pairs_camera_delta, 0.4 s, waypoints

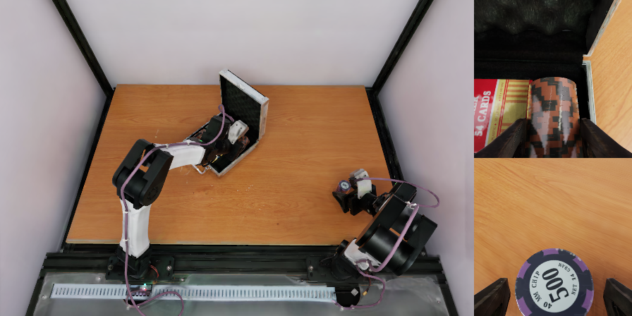R 362 107 994, -42 -30 86, 86 -43 27, 69. L 5 -51 1084, 52 -10 85, 73 58 -38, 39. Camera 952, -1 -52 -85

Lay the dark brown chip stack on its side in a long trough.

R: position x=+0 y=+0 z=+0 grip=+1 | L: position x=+6 y=-1 z=+9 rotation rx=+2.4 ry=+0.4 rz=-0.4 grip=-11
